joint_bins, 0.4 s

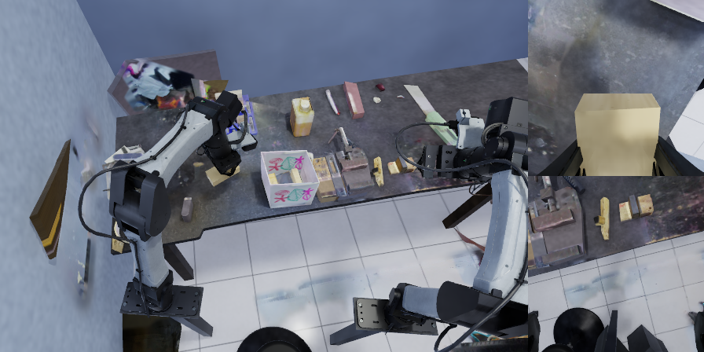R joints -13 77 99 -85 -7 -10, 275 -350 311, 48 3 -88, 0 -100 -3, 98. L joints -21 108 98 -75 3 29, 346 165 144, 6 -8 -100, -78 -63 1, 42. Camera -142 26 927, 51 3 -86, 7 -100 0

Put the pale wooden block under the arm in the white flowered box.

128 128 128 128 128 128 255 110 142 174 107 126 54 0
